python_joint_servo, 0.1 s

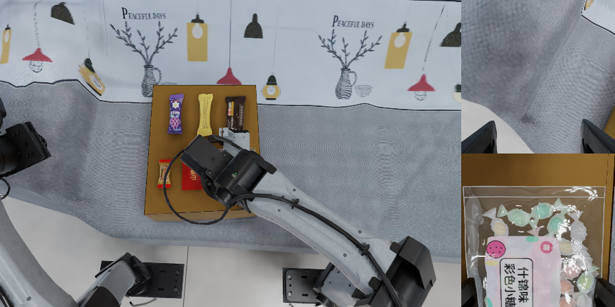R joints 53 92 78 -65 18 48, 236 -1 146, 35 -4 -94, 6 -100 7, 80. L joints 38 74 92 -78 4 6, 232 397 290, 43 26 -87, 51 -86 -1, 60. Camera 52 8 806, 34 1 -94, 4 -100 0
right.servo_j([0.931, 1.609, 1.362, -1.140, 0.312, 0.830])
right.gripper.move(0.080)
left.servo_j([0.661, 1.297, 1.607, -1.357, 0.063, 0.113])
left.gripper.move(0.060)

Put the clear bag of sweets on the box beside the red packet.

right.servo_j([0.937, 1.576, 1.358, -1.102, 0.296, 0.841])
right.gripper.move(0.078)
